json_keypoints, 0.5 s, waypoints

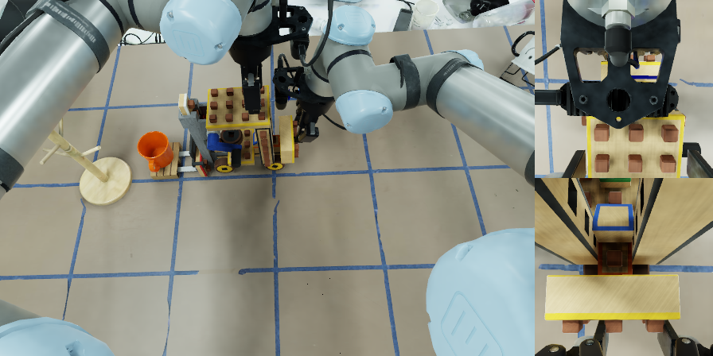R 619 -67 105, 0 25 -97, 100 1 0, 46. L 604 26 267, 0 3 -100, -100 -2 0, 84. Camera 177 -20 802, 42 4 -91, -2 -100 -5
{"right": {"points": [618.6, -96.2, 221.5, 585.9, -66.8, 105.1, 651.6, -66.4, 105.3]}, "left": {"points": [604.0, 22.1, 386.7, 551.4, 24.9, 266.9, 655.9, 26.8, 266.7]}}

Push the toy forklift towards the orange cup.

{"right": {"points": [619.3, -75.1, 218.3, 606.5, -45.4, 102.0, 631.8, -45.3, 102.0]}, "left": {"points": [603.8, 21.9, 386.7, 551.2, 24.8, 266.9, 655.8, 26.8, 266.7]}}
